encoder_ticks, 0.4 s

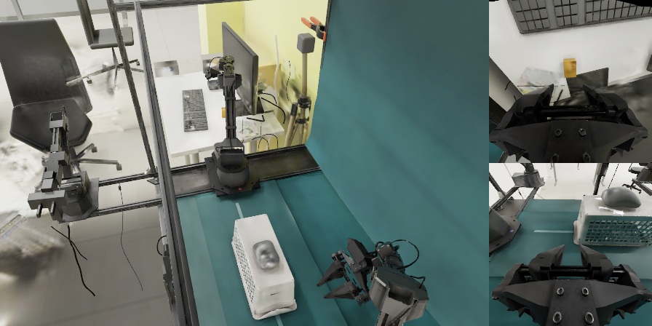R joints -43 30 9 42 100 -144, 108 -147 91, -90 0 -44, 0 100 0, 33. L joints 167 40 -34 0 79 -89, 123 1002 95, 1 5 -100, 24 97 5, 72. Camera -261 -604 1009, 22 74 -64, 96 -28 0
1559,2392,2147,2524,3189,410,33,3950,2502,1658,2044,2948,1033,72

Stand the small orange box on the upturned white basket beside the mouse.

1559,2392,2147,2524,3189,410,33,3959,2544,1579,2045,2985,1031,72
